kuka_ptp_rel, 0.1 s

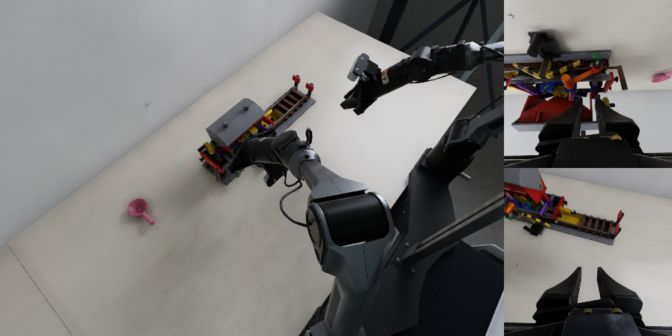R joints 11 75 -35 4 22 -6, 301 -242 142, 56 13 -82, 23 -97 0, 28. L joints -36 112 -68 62 27 94, 433 83 123, 71 -3 -71, 5 100 1, 22. Camera 103 413 797, 34 -40 -85, -76 -65 0

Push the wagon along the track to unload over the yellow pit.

R: GRIP(28.2)
L: PTP_REL {A1 0.11, A2 0.30, A3 -0.17, A4 0.19, A5 -0.13, A6 -0.14}
